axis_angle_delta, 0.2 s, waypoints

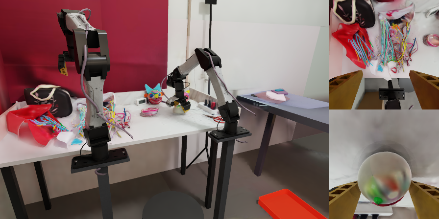R 399 -234 26, 6 -14 -99, 98 18 3, 88. L 274 355 315, 47 1 -88, -1 -100 -1, 94. Camera -696 323 452, 87 -35 -33, -37 -93 1

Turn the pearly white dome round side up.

right position: -1.3 1.8 -1.4; rotation: 0.84 0.51 0.18 8.4; gripper: 8.5
left position: 0.0 0.0 0.0
